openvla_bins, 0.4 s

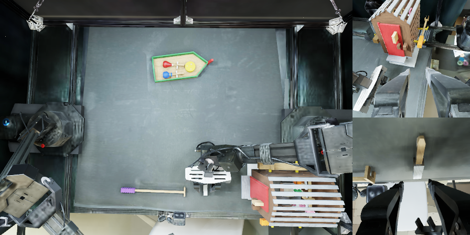R 105 264 815, 0 67 74, 100 3 -2, 35. L 87 338 572, 91 -20 36, 24 97 -7, 23. Camera 870, -2 -7 -100

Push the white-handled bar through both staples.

128 131 132 128 128 128 149 109 130 118 128 121 118 91
